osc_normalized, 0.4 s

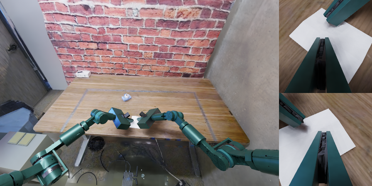R 599 3 25, 43 57 -70, 80 -60 1, 0. L 589 59 25, 36 -61 -71, -86 -51 0, 0. Base. Camera 60 -1 755, 75 0 -66, 0 -100 0

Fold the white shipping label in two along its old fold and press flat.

[-0.010, -0.002, 0.094, 0.004, 0.006, 0.001, -0.02, -0.022, -0.010, 0.069, -0.012, 0.002, 0.001, -0.02, 0.000, 0.000, 0.000]
